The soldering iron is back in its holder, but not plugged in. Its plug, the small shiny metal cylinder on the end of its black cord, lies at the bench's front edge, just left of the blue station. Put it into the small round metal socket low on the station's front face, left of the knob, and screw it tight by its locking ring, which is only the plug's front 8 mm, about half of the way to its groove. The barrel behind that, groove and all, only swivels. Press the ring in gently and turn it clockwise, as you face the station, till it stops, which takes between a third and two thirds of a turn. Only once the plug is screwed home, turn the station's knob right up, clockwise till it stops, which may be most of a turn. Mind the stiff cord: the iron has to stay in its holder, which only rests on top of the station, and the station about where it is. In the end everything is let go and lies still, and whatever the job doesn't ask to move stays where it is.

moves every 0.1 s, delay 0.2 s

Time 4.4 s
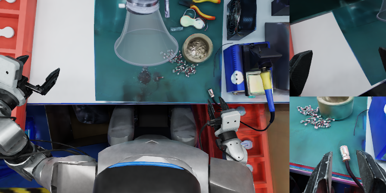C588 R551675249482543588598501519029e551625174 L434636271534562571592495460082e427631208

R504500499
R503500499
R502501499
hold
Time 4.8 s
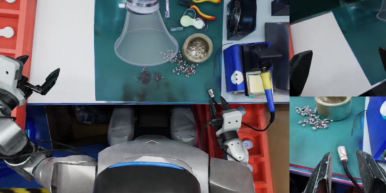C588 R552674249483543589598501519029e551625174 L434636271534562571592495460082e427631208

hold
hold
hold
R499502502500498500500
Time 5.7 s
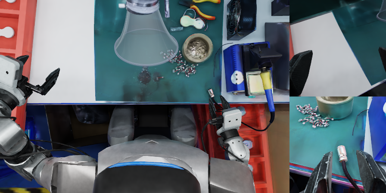C588 R552676251478543588597501524029e552627176 L434636271534562571592495460082e427631208

R498506505501496500500
R498506506501495500500
R497507505501495500500
R498506505501496500500
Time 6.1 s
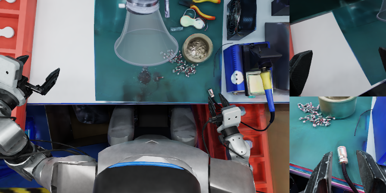C588 R551678252475542587596501528029e553629178 L434636271534562571592495460082e427631208

R497506505500496500500
R496507505500496500500
R496507505501496500500
R496507505501496500500
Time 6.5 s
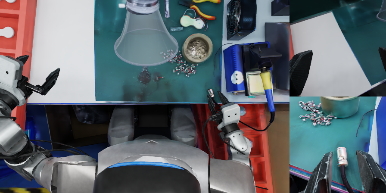C588 R551680254471541587595501531029e554631181 L434636271534562571592495460082e427631208

R496508505500497500500
R495508505
R495506503
R495505502
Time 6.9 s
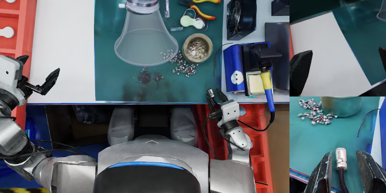C588 R551682256469540586594500534029e555632183 L434636271534562571592495460082e427631208

R496506503
R496504503
R496503501
R495501501
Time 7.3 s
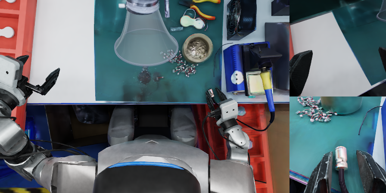C588 R551684256469541586594500534029e555633184 L434636271534562571592495460082e427631208

R496501501
R496501501
R496501501
R496501501
R498501501
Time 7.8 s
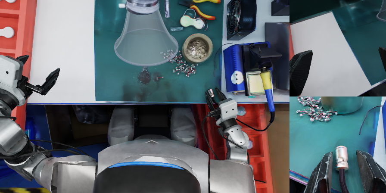C588 R550684256469540586594500534029e555634185 L434636271534562571592495460082e427631208

hold
hold
hold
hold
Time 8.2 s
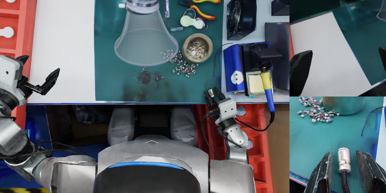C588 R550684256468540586594500535029e554634185 L434636271534562571592495460082e427631208

R500501499500500500472
R499501498500500500472
R501495493500501500486
R503491489499502500487
R509488483498506501487
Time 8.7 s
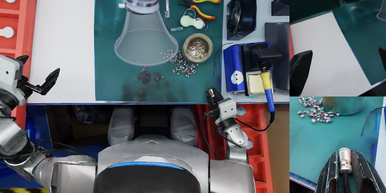C588 R550684256468540586594500534015e554633184 L434636271534562571592495460082e427631208

R515487483499509500490
R523488485500512501490
R528490488500513502490
R530492495501512503490
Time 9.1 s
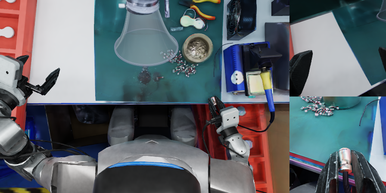C588 R553682248474544586596503527015e553629179 L434636271534562571592495460082e427631208

R528494499501510503490
R525496500501507502490
R519497500501505501490
R516497501501504500490
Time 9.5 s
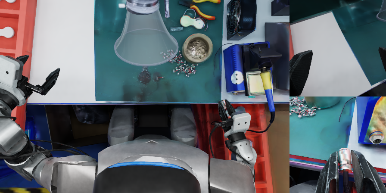C588 R561681247483544588598507516015e554628178 L434636271534562571592495460082e427631208

R515496501501504500490
R516496501501504500490
R515497501501504501490
R515497501501504501490
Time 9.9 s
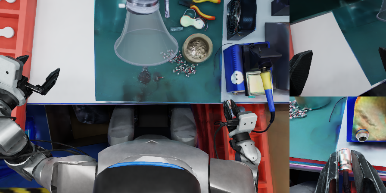C588 R564681247485544589599508512015e555628178 L434636271534562571592495460082e427631208

R515497500500504500490
R514496500500504500490
R511496501
R508496501
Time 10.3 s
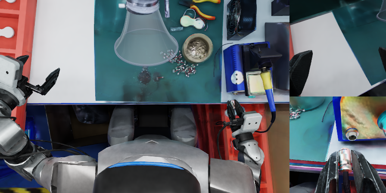C588 R567681247487544589599510509015e555628179 L434636271534562571592495460082e427631208

R507496501
R506495501
R506495501
R506496501
R505497501
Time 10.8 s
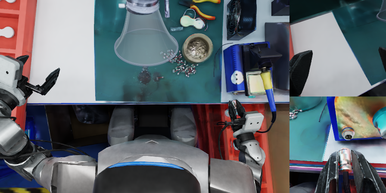C588 R568681247488544589599510508015e555628179 L434636271534562571592495460082e427631208

R503498500
R502499500
hold
hold
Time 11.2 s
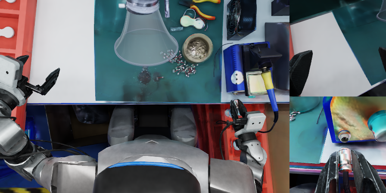C588 R569680247489544589599510507015e556628179 L434636271534562571592495460082e427631208

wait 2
R500500502
R500500504
R499500506
R499499507
R498499507
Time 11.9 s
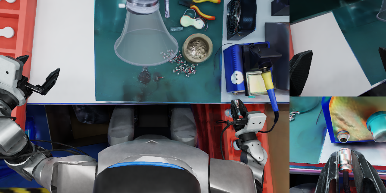C588 R570680248489544589599509507015e556628179 L434636271534562571592495460082e427631208

R498500507
R497500507
R497500507
R497500506
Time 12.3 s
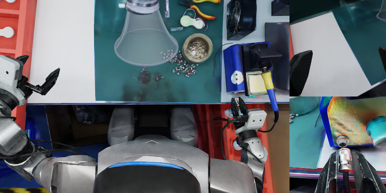C588 R570680250490544589599509507015e556628180 L434636271534562571592495460082e427631208

R497500506
R498500507
R498500506
R498500505
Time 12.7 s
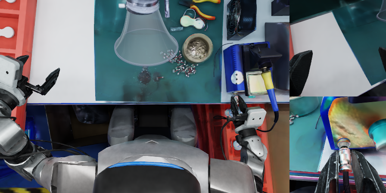C588 R569680251489544589599510508015e557629180 L434636271534562571592495460082e427631208

R499500504
R499500504
R499500503
R499500502
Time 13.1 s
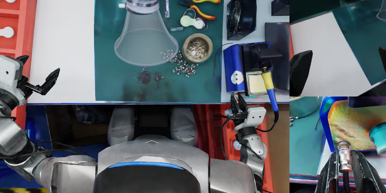C588 R569680252489544589599510508015e557629181 L434636271534562571592495460082e427631208

R499500502
R499500502
R499500502
hold
hold
R500500500
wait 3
R500501500504500500490
R500501500508500501490
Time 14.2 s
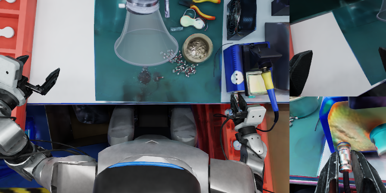C588 R569680252489543589599510508015e556630182 L434636271534562571592495460082e427631208

R500501499512501501490
R501501498512500501490
R501501498508501501490
R501501498503501501490
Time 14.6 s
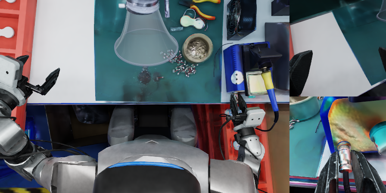C588 R569680252488533594599509509015e555632183 L434636271534562571592495460082e427631208

hold
hold
hold
hold
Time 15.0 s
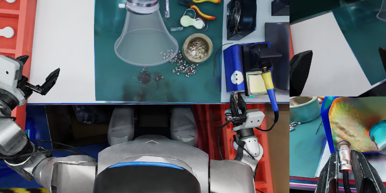C588 R569680252488531594599509510015e554634185 L434636271534562571592495460082e427631208

R500500500501501501514
R500500500500501500513
R500500499500500500510
hold
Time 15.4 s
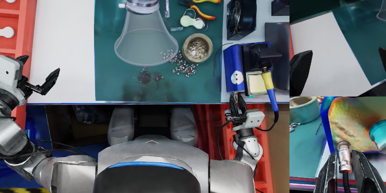C588 R569680253489530595599510509026e554634185 L434636271534562571592495460082e427631208

R500502498
R500501498
R500496497500500492500
R500491497501500484500
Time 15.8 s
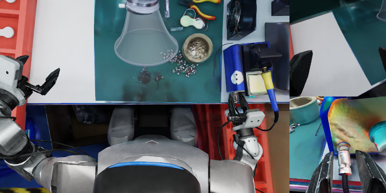C588 R569680252489530595599510509027e553634184 L434636271534562571592495460082e427631208

R498492499502499479500
R497495501503499478500
R497498501503499477500
R498500500502498477500
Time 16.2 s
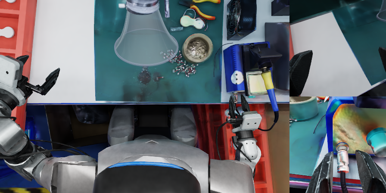C588 R570678252496529596599490507027e552633183 L434636271534562571592495460082e427631208

R497500501502498477500
R497500501503498477500
R497501501503498477500
R497501501503497477500
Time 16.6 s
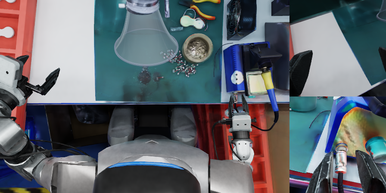C588 R570678251503526597593463507027e550635183 L434636271534562571592495460082e427631208

R497501500503497478500
R496501500503497478500
R497501500503497478500
R496502500502497478500
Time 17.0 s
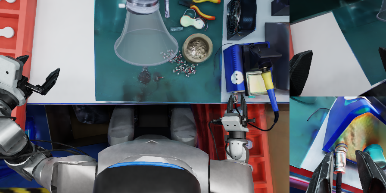C588 R570677252508520598579439506027e549636185 L434636271534562571592495460082e427631208

R496502500502497478500
R497502500503497478500
R497501501503496478500
R497502501503495478500
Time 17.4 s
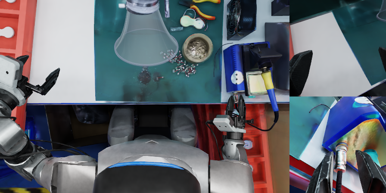C588 R569677251510513599560420504027e549637186 L434636271534562571592495460082e427631208

R498502501502495477500
R497503501502495477500
R496503501502495477500
R496502501502494477500
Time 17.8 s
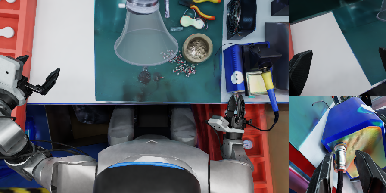C588 R570677251509506599537407502027e550638187 L434636271534562571592495460082e427631208

R496502501501494477500
R497502501501493477500
R497502501501495485500
R497502501500497493500
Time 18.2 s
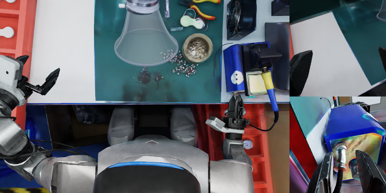C588 R569677251504501600511401500027e550638188 L434636271534562571592495460082e427631208

R497501501
R496501501
R496501501
R496501501
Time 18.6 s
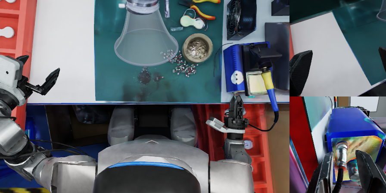C588 R570677251503500600504400500027e551638189 L434636271534562571592495460082e427631208

R497501501
R498501500
hold
hold
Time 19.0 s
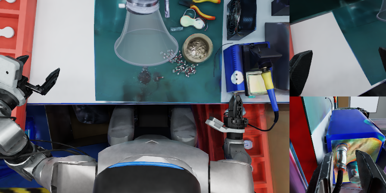C588 R569677252502500600504400500027e551638189 L434636271534562571592495460082e427631208

hold
hold
R501501499500500500495
R501502501500500501495
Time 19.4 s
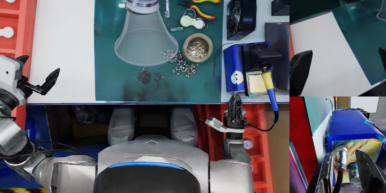C588 R569677252502500600504400500027e551638189 L434636271534562571592495460082e427631208

R500501503500499500495
R500500503500499500495
R500499502500499500495
R501499502501499500495
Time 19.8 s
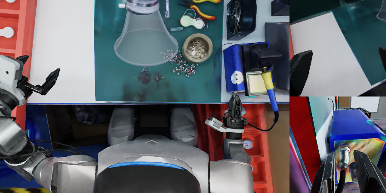C588 R569678252502500600505400500020e551638190 L434636271534562571592495460082e427631208

R501499502500500505495
R501498502500501510495
R500498502499503515495
R500499502499503516495
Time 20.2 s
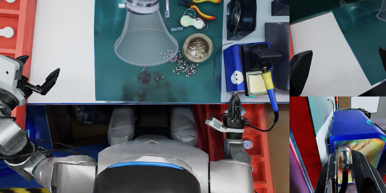C588 R569678252502501600509400501015e551638190 L434636271534562571592495460082e427631208

R500498502499503516508
R500499502499503516500
R500499502499503516500
R500499502498503517500
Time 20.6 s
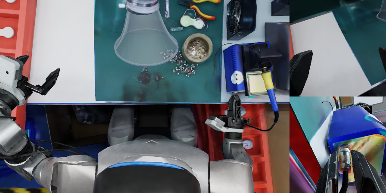C588 R569678252504504600527404503015e551638189 L434636271534562571592495460082e427631208

R500499502498503517500
R501498503498503516500
R501499503498503516500
R501499502498503516500
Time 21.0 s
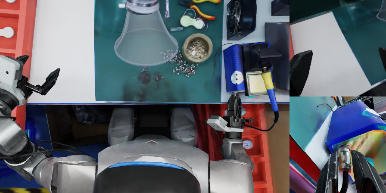C588 R569678252506509599547412505015e551637188 L434636271534562571592495460082e427631208

R501498502499503516500
R501498502498503516500
R501499502498503516500
R501499502498503515500
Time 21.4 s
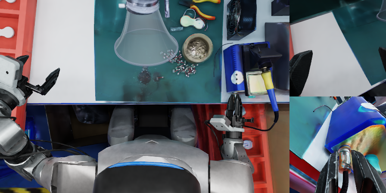C588 R569678252507513599561421506015e550637187 L434636271534562571592495460082e427631208

R501499502498503515500
R501499501498503516500
R501499501498502516500
R501499501499501516500
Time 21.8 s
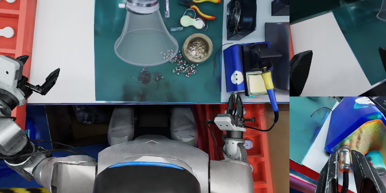C588 R569678252507518598574433507015e549637186 L434636271534562571592495460082e427631208

R500499501499500516500
R501499502499500516500
R501499502499501516500
R501499502499501516500
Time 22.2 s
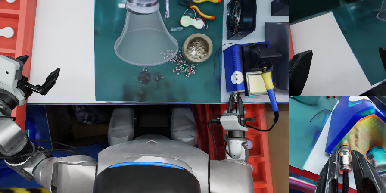C588 R569678252504521598585448508015e550636185 L434636271534562571592495460082e427631208

R501499503499500516500
R501499504499500516500
R501500504499501516500
R501500503500501517500
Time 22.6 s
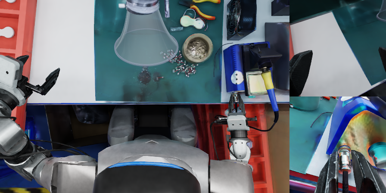C588 R569678252500524597593464509015e551636185 L434636271534562571592495460082e427631208

R501499503500501517500
R501500501499500516500
R501500501499500516500
R501500501499500516500
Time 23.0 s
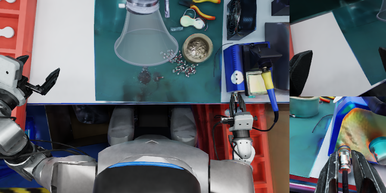C588 R569678252496525597598482508015e552635185 L434636271534562571592495460082e427631208

R500500501499501517500
R501500501499501517500
R501500501499500517500
R501500501499500516500
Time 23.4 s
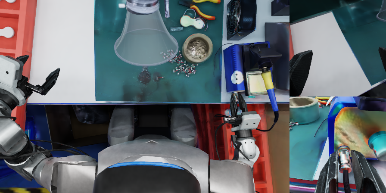C588 R569678252492525596600501508015e554634185 L434636271534562571592495460082e427631208

R500500501499500511500
R500500501500500506500
hold
R501500502
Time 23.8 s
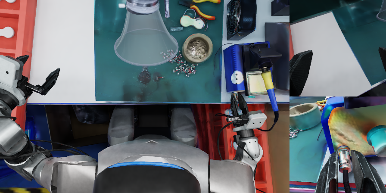C588 R569678252488525596599514508015e555634185 L434636271534562571592495460082e427631208

R500500500
hold
hold
hold
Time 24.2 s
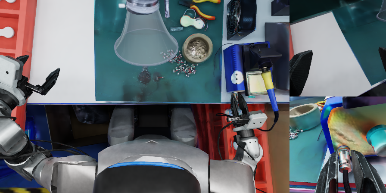C588 R569678252488525596599515508015e555634185 L434636271534562571592495460082e427631208

hold
hold
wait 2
R500500500500500499514
R500500500500500499511
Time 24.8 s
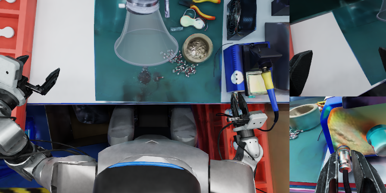C588 R569678252488525596598515509015e555634185 L434636271534562571592495460082e427631208

R501499500500501499506
hold
hold
hold
